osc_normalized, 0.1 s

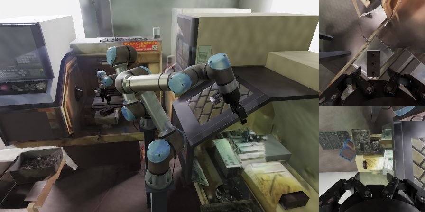R 371 -345 751, 47 0 -88, 3 100 1, 88. L -383 702 349, 0 1 -100, -64 77 1, 87. Camera -108 -1063 1223, 13 88 -47, 99 -14 0

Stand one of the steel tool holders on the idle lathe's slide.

[0.000, 0.000, 0.000, 0.000, 0.000, 0.000, -1.00, 0.000, 0.000, -0.030, 0.000, 0.000, 0.000, -0.99]
